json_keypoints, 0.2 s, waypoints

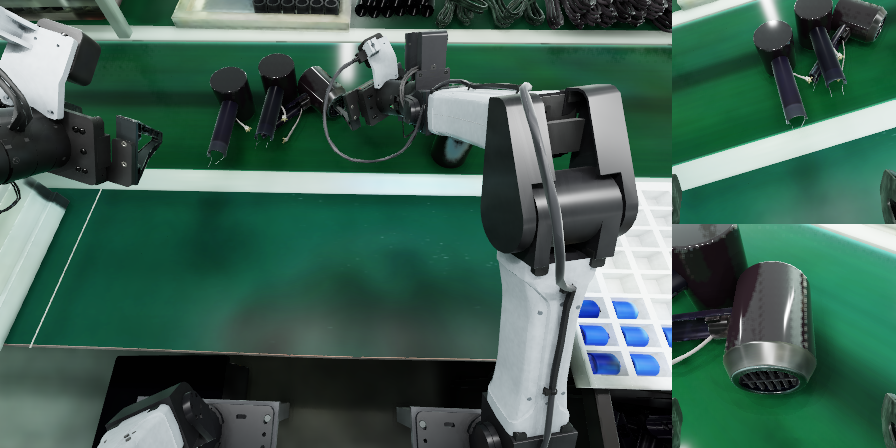R 585 -12 92, 62 61 -49, 68 -73 -6, 98. L 322 278 280, 77 -9 -63, -23 -96 -14, 97. Camera 55 5 571, 45 3 -89, 3 -100 -1
{"right": {"points": [510.8, -85.2, 150.4, 545.2, 31.6, 95.4, 625.0, -54.6, 88.1]}, "left": {"points": [229.2, 288.8, 355.8, 308.1, 221.1, 271.9, 335.2, 334.1, 288.3]}}

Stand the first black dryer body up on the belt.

{"right": {"points": [510.8, -80.5, 144.1, 542.6, 37.3, 89.4, 623.8, -47.6, 80.7]}, "left": {"points": [231.2, 293.3, 351.5, 308.8, 215.9, 274.8, 336.3, 330.8, 277.8]}}
